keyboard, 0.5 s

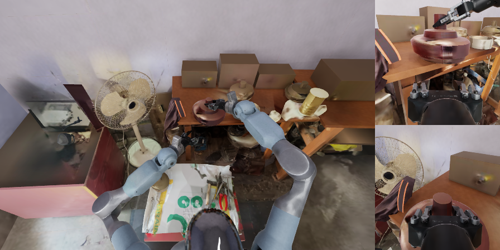R 121 742 871, -54 45 72, 80 0 60, 45. L 38 860 719, 51 32 80, 85 0 -53, 57. Camera 1379, -1 74 68, 100 1 0

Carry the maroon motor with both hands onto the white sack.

R> a7 s10 x45 L> d7 f5 w10 k1 x13
